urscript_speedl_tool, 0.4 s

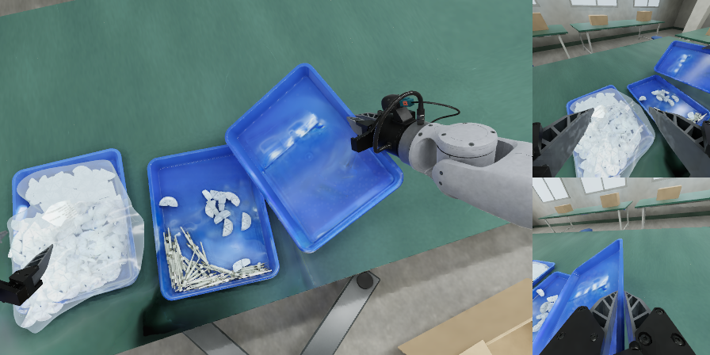R 170 665 424, -49 56 66, 85 14 51, 7. L -383 619 158, 23 57 79, 96 -2 -26, 83. Camera 858, 0 91 41, 100 0 0

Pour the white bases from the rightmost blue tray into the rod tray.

speedl(in_tool([-0.195, 0.161, -0.060, 0.14, 0.08, 0.81]), a=5) # right
rq_move(255) # right
speedl(in_tool([0.000, 0.000, 0.000, 0.00, 0.00, 0.00]), a=5) # left
rq_move(0) # left
